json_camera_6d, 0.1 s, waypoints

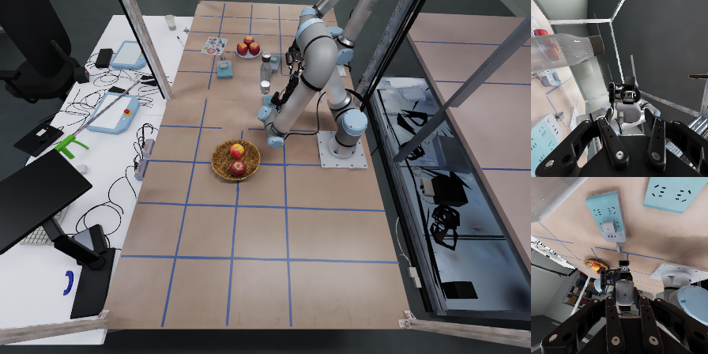R 154 -558 1220, -23 97 7, 95 21 23, 36. L 152 -545 1221, 20 -98 7, 23 -2 -97, 68. Camera 1024, 4 -49 -87
{"right": {"position": [0.154, -0.558, 1.220], "rotation": [-0.206, -0.120, 0.971, 0.951, 0.208, 0.228], "gripper": 0.036}, "left": {"position": [0.152, -0.545, 1.221], "rotation": [-0.951, -0.212, -0.226, 0.235, -0.017, -0.972], "gripper": 0.068}}

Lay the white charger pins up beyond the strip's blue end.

{"right": {"position": [0.153, -0.557, 1.216], "rotation": [-0.201, -0.117, 0.973, 0.953, 0.209, 0.222], "gripper": 0.000}, "left": {"position": [0.151, -0.547, 1.216], "rotation": [-0.952, -0.207, -0.224, 0.232, -0.016, -0.973], "gripper": 0.068}}
